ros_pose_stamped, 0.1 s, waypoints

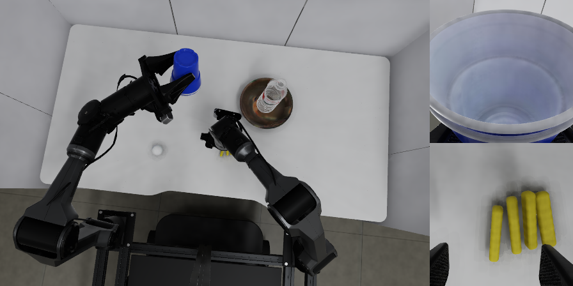R 301 -16 58, -2 -3 -100, -12 -99 3, 58. L 400 93 433, 55 -81 23, 84 51 -21, 55. Camera 155 -1 1017, 16 2 -99, 11 -99 0
right_pose: {position: {x: 0.3012, y: -0.0163, z: 0.0584}, orientation: {x: 0.998, y: -0.060, z: -0.011, w: 0.014}}
right_gripper: {position: 0.0584}
left_pose: {position: {x: 0.3995, y: 0.0933, z: 0.4333}, orientation: {x: 0.231, y: 0.578, z: -0.439, w: 0.648}}
left_gripper: {position: 0.0554}

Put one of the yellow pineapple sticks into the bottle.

right_pose: {position: {x: 0.3076, y: -0.0210, z: 0.0546}, orientation: {x: 0.998, y: -0.061, z: -0.010, w: 0.011}}
right_gripper: {position: 0.0189}
left_pose: {position: {x: 0.3995, y: 0.0929, z: 0.4329}, orientation: {x: 0.231, y: 0.575, z: -0.439, w: 0.650}}
left_gripper: {position: 0.0539}
